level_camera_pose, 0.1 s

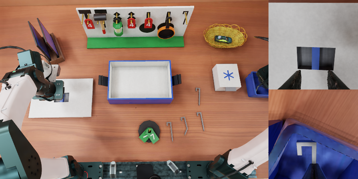R 510 764 275, 9 100 4, 44 0 -90, 4. L -309 726 226, -4 99 14, 100 4 3, 33. Camera 795, -1 95 32, 100 1 0
R627691319509600504544500410004 L423682307496599514600504503033

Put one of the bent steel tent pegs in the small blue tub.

R627690319510599505544501410000 L423682307496599514600504503032
